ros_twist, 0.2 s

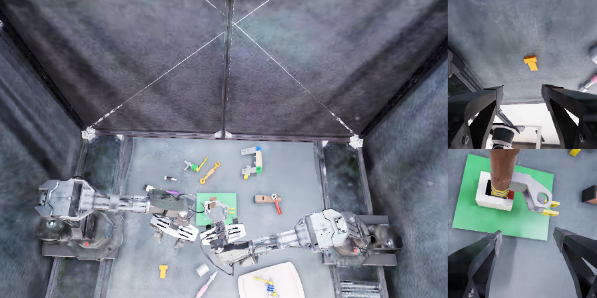R 41 -8 87, 65 -1 -76, 20 -96 19, 59. L -52 180 155, -31 27 -91, -34 -93 -16, 43. Camera -214 17 1256, 43 -1 -90, 2 -100 3

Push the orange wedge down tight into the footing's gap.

right_twist: {linear: {x: 0.000, y: 0.000, z: 0.000}, angular: {x: 0.00, y: 0.00, z: 0.00}}
right_gripper: {position: 0.059}
left_twist: {linear: {x: -0.141, y: 0.041, z: -0.184}, angular: {x: 0.02, y: -0.48, z: 1.05}}
left_gripper: {position: 0.043}
